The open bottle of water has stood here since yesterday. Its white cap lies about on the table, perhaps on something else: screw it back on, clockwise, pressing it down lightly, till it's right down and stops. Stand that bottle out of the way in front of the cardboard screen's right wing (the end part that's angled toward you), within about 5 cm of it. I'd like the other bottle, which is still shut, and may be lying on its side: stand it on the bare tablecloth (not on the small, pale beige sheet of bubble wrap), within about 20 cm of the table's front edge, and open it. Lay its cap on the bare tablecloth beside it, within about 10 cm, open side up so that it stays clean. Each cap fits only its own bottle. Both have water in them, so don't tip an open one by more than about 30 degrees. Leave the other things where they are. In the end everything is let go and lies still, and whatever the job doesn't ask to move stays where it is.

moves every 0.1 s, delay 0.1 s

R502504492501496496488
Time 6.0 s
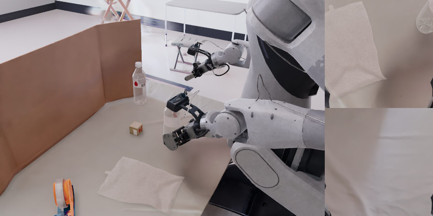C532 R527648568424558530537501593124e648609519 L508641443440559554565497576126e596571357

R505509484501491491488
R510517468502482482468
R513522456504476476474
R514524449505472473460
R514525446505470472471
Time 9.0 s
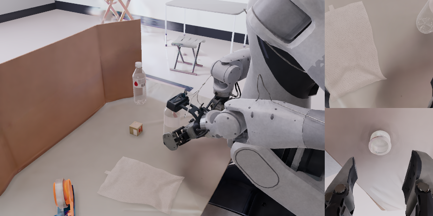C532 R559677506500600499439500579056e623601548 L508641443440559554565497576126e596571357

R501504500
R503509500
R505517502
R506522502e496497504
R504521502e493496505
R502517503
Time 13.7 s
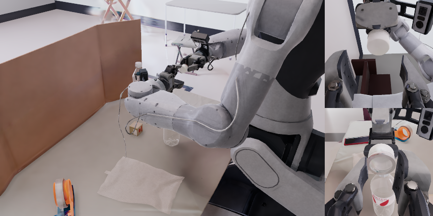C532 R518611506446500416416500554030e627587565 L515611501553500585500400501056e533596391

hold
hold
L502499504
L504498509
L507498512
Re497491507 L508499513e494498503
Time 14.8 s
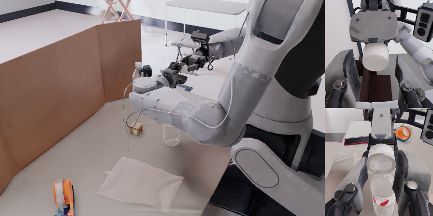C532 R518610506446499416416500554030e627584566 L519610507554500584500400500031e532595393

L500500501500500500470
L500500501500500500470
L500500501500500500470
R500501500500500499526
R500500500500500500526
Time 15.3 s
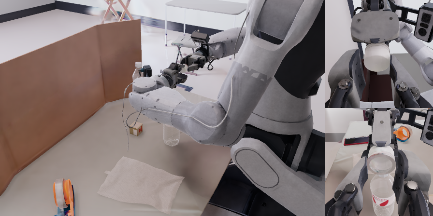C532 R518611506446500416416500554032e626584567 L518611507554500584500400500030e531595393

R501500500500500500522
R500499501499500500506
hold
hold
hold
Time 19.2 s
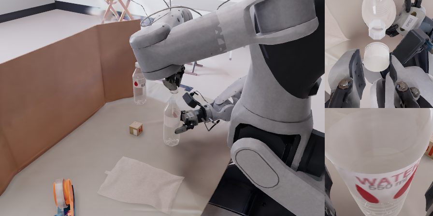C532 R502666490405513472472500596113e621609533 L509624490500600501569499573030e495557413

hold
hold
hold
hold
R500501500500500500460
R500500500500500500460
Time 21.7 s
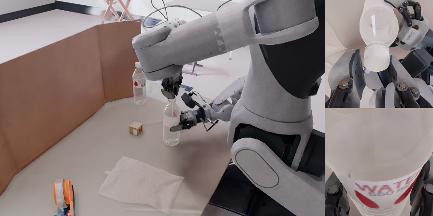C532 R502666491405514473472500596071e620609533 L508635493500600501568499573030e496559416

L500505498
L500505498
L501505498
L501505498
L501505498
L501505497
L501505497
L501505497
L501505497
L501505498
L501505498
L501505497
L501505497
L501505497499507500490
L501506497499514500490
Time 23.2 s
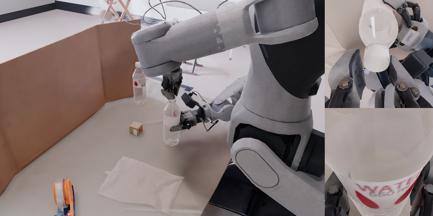C532 R501666491405514473472500596071e620609533 L507635493500600501571499571030e495556417

L501506497499524500490
L501506497499531500490
L501506497499533500490
L501506497499534501490e496483506
L500506497499534501490e496482507
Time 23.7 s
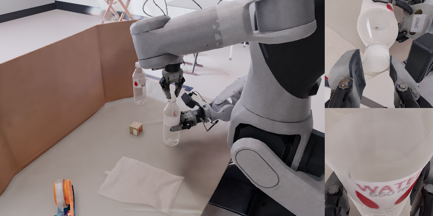C532 R501666491405514473472500596071e620609533 L508635493500600501598500519030e494551419

L500506496499535501490
L500506496500529500490
L500506497500522500490
L500506497499511500490
L500505497499503500490
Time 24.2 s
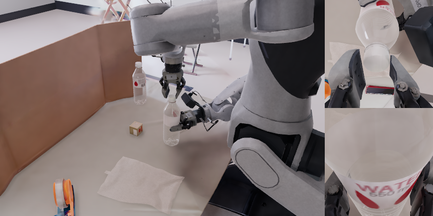C532 R501666491405514473472500596071e620609533 L508636493500600501598500480030e493547420

L500505497
L500505497
L500505497
L500505497
L500505497
L500505497
L500505497
L500505497
L500505497
L500505497
L500505497
L500505497499507500490
L500505497499515500490
L500504497500525500490
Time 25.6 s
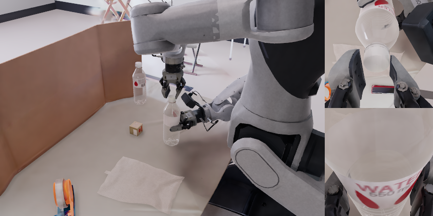C532 R501666491405514473472500596071e620609533 L508636493500600500595500469030e493546421

L500504497500533500490
L500503497499535500490
L499502497499535501490
L499501498499534500490
L499501498499533500490
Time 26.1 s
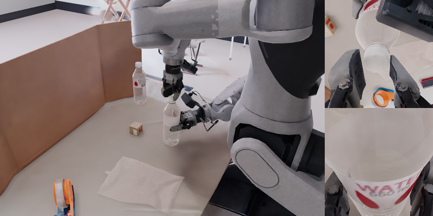C532 R501666491405514473472500596071e620609533 L508637493500600500558500419030e493543422

L499501498500531500490
L499501498500531500490
L500501498500528500490
L500501498500526500490e501469515
L499501498499526501490e503462520
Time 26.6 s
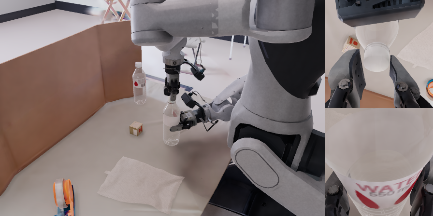C532 R501666491405514473472500596071e620609533 L508637493501600501507501400030e493539424

L499501498499526501490
L499501498499525501490
L499501498499524500490e506477515
L499501498500520500490e508472518
L498501498500517501490
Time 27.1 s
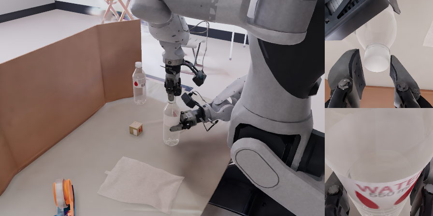C532 R501666491405514473472500596071e620609533 L508637493502600500464501407031e494527430

L498501498499509502490
L499501498
L499501498
L499501498
L499501498
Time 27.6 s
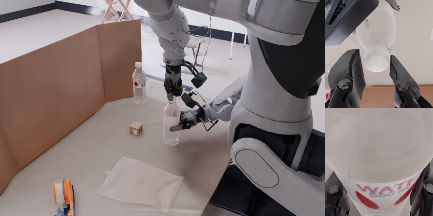C532 R501666491405514473472500596071e620609533 L508637493500600500457500410031e496523433

L499501498
L499501498
L499501498
L499501498
L499501498
L499501498
L499501498
L499501498
R500500500500500500540 L499501498500500500526
R500500500500500500540 L499501498500500500526
R499500501500500500539 L499501499500500500522
R498500504500501500519 L501500500500500499505
R498499504500501500506
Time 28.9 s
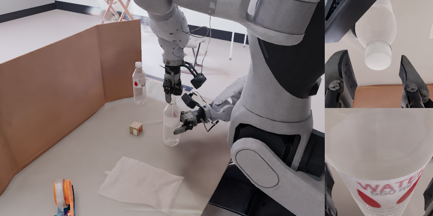C532 R502666489405514471471501596114e620609533 L508637492500600500457500410055e496523433

R499500504
R499500503
R499500502
R506499504 L500494500
R514498505 L500488500
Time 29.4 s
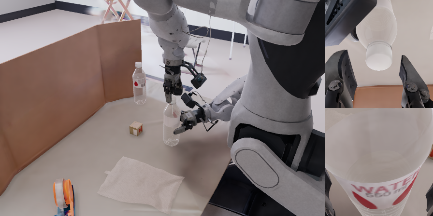C532 R502666491405513472472500596115e622608534 L508637492500600500457500410055e496521432

R528497507 L500478495500497499500e504475497
R538495508 L500472491500493497500e504468493
R536491517 L494479475499484493500
R529488525 L493490462498475488500
R511481540500500501488 L498507453497469484500
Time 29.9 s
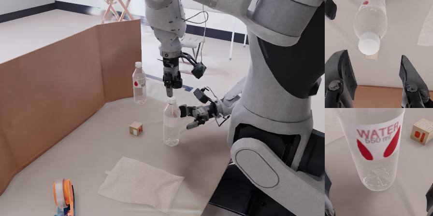C532 R517663499405514473472500596115e632604543 L507627483512599500479503402055e495516424

R498478548500500500488 L505517454498466481500e491509456
R485474555500502500481 L517530464502466478500e493519462
R481473556500503499488 L521536474504468478500
R478474555500508495482 L530540482507470475500
R475473555500513492488e503492510 L531542488509470475500
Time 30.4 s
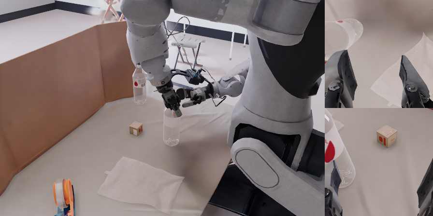C532 R511653526404519479479502598089e635597553 L515641470544587524539506408055e491527403

R471471550498517490482e499497504 L531542489511471476515
R469471550497521487487 L531542490513472476515
R466469546498522487486 L530540495516473479524e516561473
R462467543498522488492 L529538499517473483516e522563479
R459469541497522487500 L528529514519473484523
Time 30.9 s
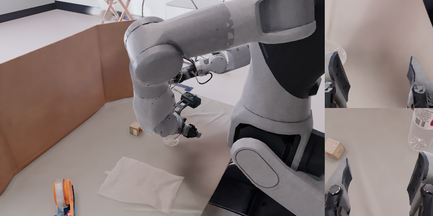C532 R496642552411543513517505598066e626595555 L529659469548553570580506441082e497555392

R456469540497521487500 L527524526520474486516
R455470538498520488500 L522516536520476488524
R455472536499519488500 L520512538518477489516
R466480524499514491500e444485488 L513506530513483492524
R476485516500509495500e461488488 L509504520509489494516e528529505
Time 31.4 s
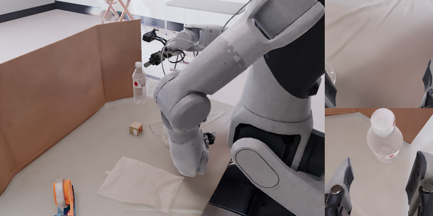C532 R476629570432562539550501586065e601591553 L539666485521518596598501479116e511580393

R490496508499505497500 L501502510504494498510e516514501
R496498504 L501501504
hold
hold
hold
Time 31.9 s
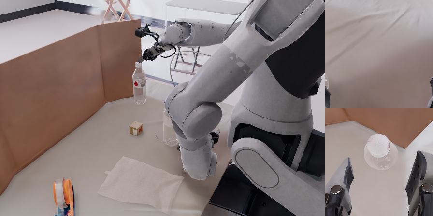C532 R473628572435564541554500584065e592588550 L539667487516514598599500484125e517586394

hold
R497504500
R494507502
R491511504500500500494
R488513506500500500494
R488513507500500500492
R490511507500500500495
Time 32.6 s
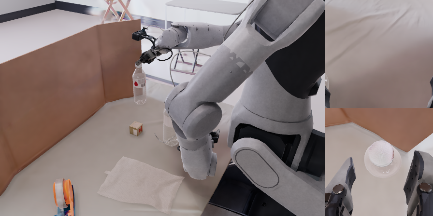C532 R468634573435564541553500585058e589588548 L539667488516514598599500484125e517586394

R493508506
R495505505
R497502502
hold
hold
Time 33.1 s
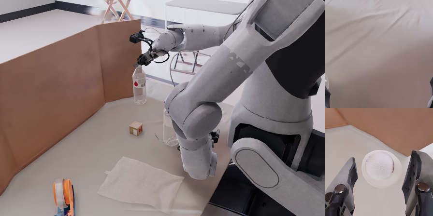C532 R466636575435564541553499585056e586587546 L539667488516514598599500484125e517586395

hold
hold
R500500500500500500460
R500500500500500500460
R500500500500500500460
R500500500500500500468
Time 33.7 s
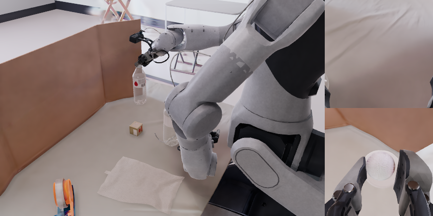C532 R466636575435564541554500584033e586587546 L539667488516514598599500484125e517586395

R500500500500500500468
R500500500500500500468
R500496500
R500491500
R506486493500498501490
R511481487500496501490
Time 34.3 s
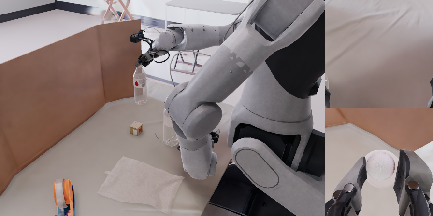C532 R468635574436565540553500585033e589588548 L539667488516514598599500484125e517586395

R523485473501492501490
R532490464501490502490
R538495457500488501490
R539496455500488501490
R540495455501488501490e543511506
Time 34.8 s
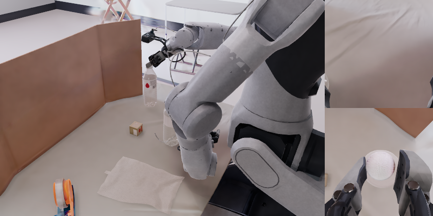C532 R484631558430565529539500592033e606592554 L539667488516514598599500484125e517586395

R540496455501487501490e542510503
R540496455500487501490
R541495456500488502490
R541496456500488501490
R541497455500488501490
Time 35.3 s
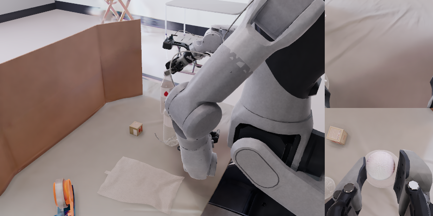C532 R507631534425565513517500599033e626593558 L539667488516514598599500484125e517586395

R541496455500488501490
R541496454500488501490
R541496455500487501490
R541496455500487501490e531494498
R540498457500488501490e529495496
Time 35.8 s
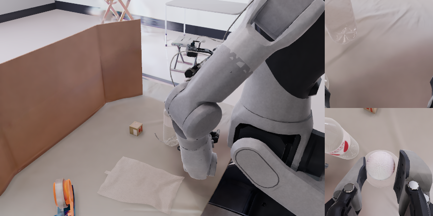C532 R526631515424564499497499600033e640591559 L539667488516514598599500484125e517586395

R539499457499489501490
R530504468499492501490
R521508477499494500490
R510510489
R502510495
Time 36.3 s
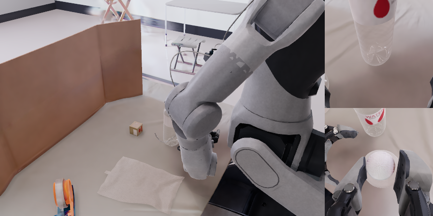C532 R540634502425565488485500599033e648589559 L539667488516514598599500484125e517586395

R499507499
R499503499
hold
hold
hold
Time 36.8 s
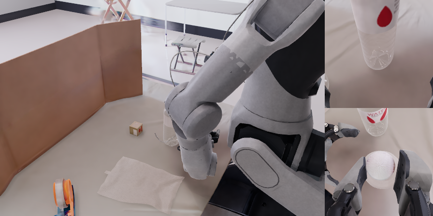C532 R539636502424564488485500599033e649589558 L539667488516514598599500484125e517586395

hold
hold
R501501500500500500523
R501501500500500500523
R501501500500500500520
R500499500500500500505
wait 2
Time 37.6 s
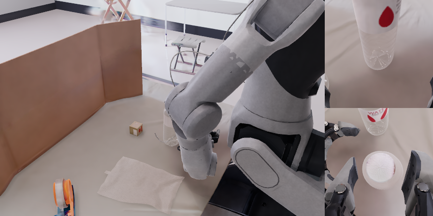C532 R539637502424564488485500599055e649589558 L539667488516514598599500484125e517586395

hold
R499493500
R499487500
R491477498500501501500
R484470496500503501500
R466473488500505501508 L500500505
